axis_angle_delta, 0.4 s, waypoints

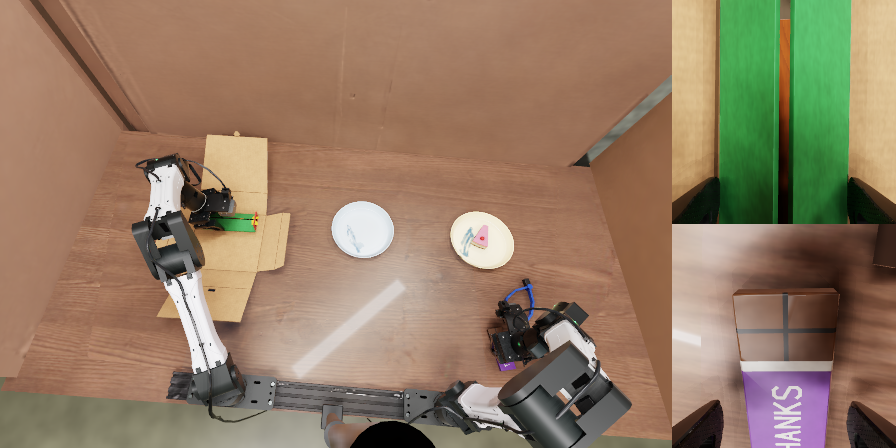R 148 -412 24, 0 0 -100, 21 -98 0, 59. L 446 382 25, 0 -42 -91, -100 -2 2, 59. Camera 17 28 932, 44 2 -90, 8 -100 2

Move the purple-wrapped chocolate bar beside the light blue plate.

right position: -0.3 -0.1 -1.2; rotation: 0.45 -0.01 0.89 0.9; gripper: 5.7
left position: 0.0 -0.5 -0.3; rotation: -0.68 -0.73 0.12 1.0; gripper: 5.6
